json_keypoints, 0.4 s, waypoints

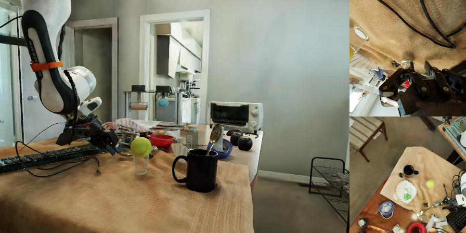R 529 332 33, 65 -17 -74, -16 92 -36, 36. Camera 168 -389 252, 67 74 -10, 74 -67 4
{"arm": {"points": [451.2, 352.8, 121.7, 533.5, 306.2, 42.7, 524.5, 357.5, 22.8]}}

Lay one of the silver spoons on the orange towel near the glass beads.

{"arm": {"points": [446.9, 344.3, 166.5, 528.2, 299.3, 85.6, 517.9, 350.4, 66.0]}}
